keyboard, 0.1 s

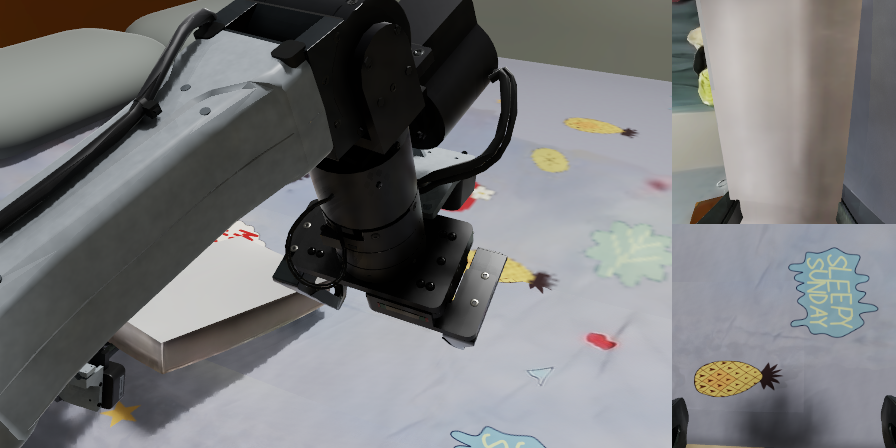R 45 302 407, 19 89 40, 89 2 -46, 96. L -255 490 633, 63 22 74, -14 97 -17, 37. Camera 852, 0 49 87, 100 0 0

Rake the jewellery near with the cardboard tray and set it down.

R> z2 L> d7 r19 w2 k2 l5 x37
